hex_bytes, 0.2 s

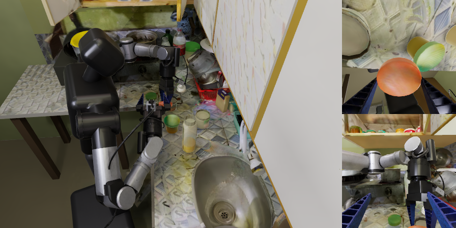R -94 727 896, -4 -34 94, 100 0 4, 103. L -38 867 992, -2 92 -40, 42 -35 -84, 80. Camera 986, 0 69 72, 100 1 0

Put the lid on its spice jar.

800800800800800800002A0E5F5768A9C9B965A9F0
